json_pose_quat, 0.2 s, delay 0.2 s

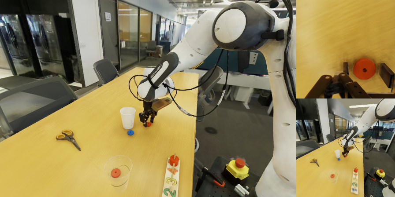R 594 -100 14, 0 0 -100, 0 100 0, 53. Camera 118 447 532, 60 -67 -44, -73 -68 4
{"arm": {"position": [0.594, -0.100, 0.014], "rotation": [0.001, 0.001, 1.000, 0.001], "gripper": 0.053}}

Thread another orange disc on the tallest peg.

{"arm": {"position": [0.595, -0.100, 0.015], "gripper": 0.009}}
